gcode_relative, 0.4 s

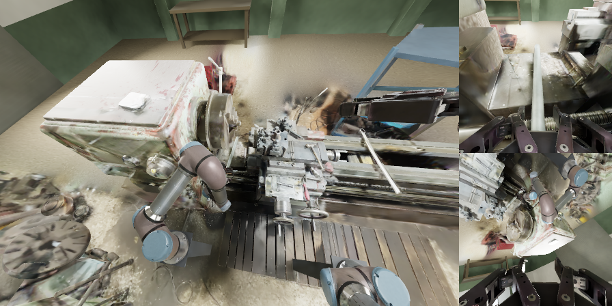R 280 -99 968, 50 71 -50, -65 69 32, 60. L 605 265 55, 69 -9 -72, -12 -99 1, 57. Camera 31 77 1162, 54 14 -83, 14 -99 -7

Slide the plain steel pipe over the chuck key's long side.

T1 G91 G1 X0.0 Y0.0 Z0.0 A0.0 B0.0 C0.0 S60.2
T2 G91 G1 X22.1 Y-3.7 Z-7.4 A0.0 B-0.5 C-0.4 S57.8
